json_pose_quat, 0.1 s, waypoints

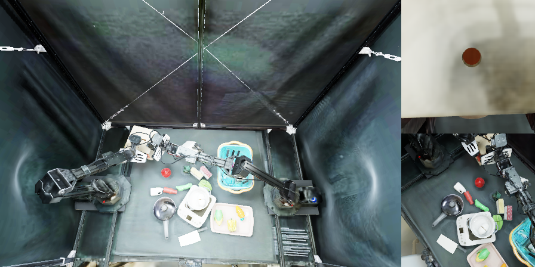R 248 280 122, 32 87 -37, -94 35 2, 0. L 208 341 57, 41 -10 -90, -23 -97 0, 52. Camera -223 -1 1229, 45 -1 -89, 2 -100 2
{"right": {"position": [0.248, 0.280, 0.122], "rotation": [0.456, -0.468, 0.683, 0.326], "gripper": 0.000}, "left": {"position": [0.208, 0.341, 0.057], "rotation": [0.025, 0.969, -0.113, 0.217], "gripper": 0.052}}

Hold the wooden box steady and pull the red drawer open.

{"right": {"position": [0.250, 0.275, 0.098], "rotation": [0.439, -0.478, 0.696, 0.308], "gripper": 0.001}, "left": {"position": [0.209, 0.342, 0.056], "rotation": [0.025, 0.970, -0.114, 0.215], "gripper": 0.012}}
